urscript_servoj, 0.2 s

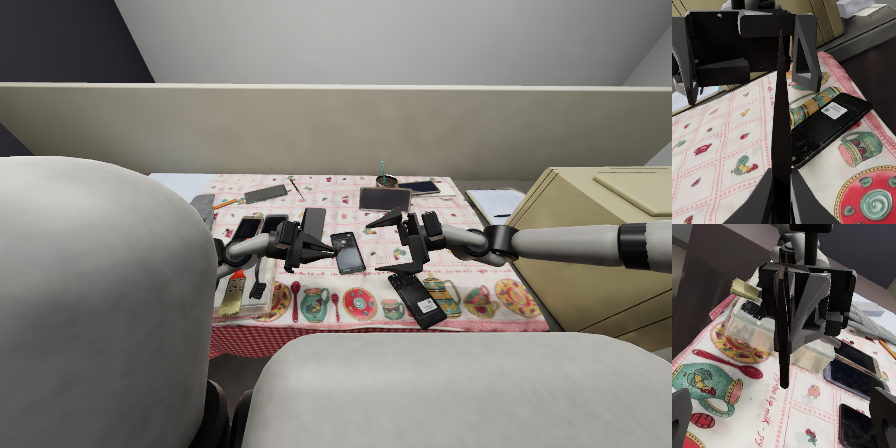R joints -56 62 -86 -103 27 -53 -31, 350 -24 159, -10 99 -13, 89 15 43, 89. L joints -46 68 -79 -101 28 -57 -37, 348 67 141, -7 -99 -11, -91 11 -41, 8. Torso joints 600. Base. Camera 63 61 508, 71 0 -70, 0 -100 0
servoj([-0.9723, 1.0860, -1.5063, -1.7901, 0.4695, -0.9181, -0.5370]) # right
rq_move(2) # right
servoj([-0.8077, 1.1908, -1.3831, -1.7695, 0.4872, -1.0011, -0.6392]) # left
rq_move(233) # left
set_torso([0.600])
set_base([0.000, 0.000, 0.0000])

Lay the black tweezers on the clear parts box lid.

servoj([-0.9889, 1.0509, -1.4846, -1.7524, 0.4108, -0.9045, -0.5856]) # right
rq_move(1) # right
servoj([-0.8354, 1.2126, -1.3634, -1.7280, 0.4873, -1.0313, -0.7463]) # left
rq_move(255) # left
set_base([0.000, 0.000, -0.0001])
